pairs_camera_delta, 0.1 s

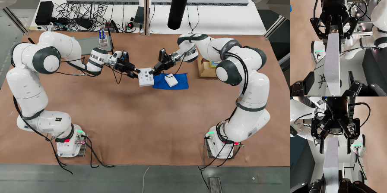R 37 -153 1049, -81 53 -25, -2 40 91, 25. L -39 -146 1047, 88 44 -19, 2 -42 -91, 68. Camera 1159, 2 -40 -91

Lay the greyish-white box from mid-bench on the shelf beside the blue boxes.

R: position x=+0 y=+0 z=+0 rotation rx=+0.0 ry=+0.1 rz=+0.0 grip=-25 | L: position x=+0 y=-2 z=-1 rotation rx=+0.5 ry=-0.7 rz=-0.4 grip=+1
